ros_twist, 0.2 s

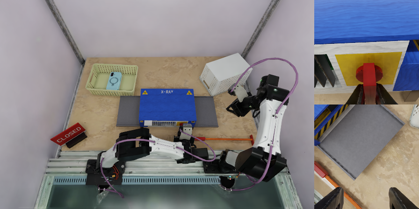R 235 -321 229, 37 32 -87, 65 -76 0, 43. L 179 -96 86, 94 -1 -35, -2 -100 -3, 10. Camera -166 25 949, 50 1 -87, 0 -100 -1

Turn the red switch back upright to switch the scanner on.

right_twist: {linear: {x: 0.000, y: 0.000, z: 0.000}, angular: {x: 0.00, y: 0.00, z: 0.00}}
right_gripper: {position: 0.044}
left_twist: {linear: {x: 0.000, y: -0.002, z: 0.002}, angular: {x: 0.03, y: 0.00, z: -0.02}}
left_gripper: {position: 0.030}
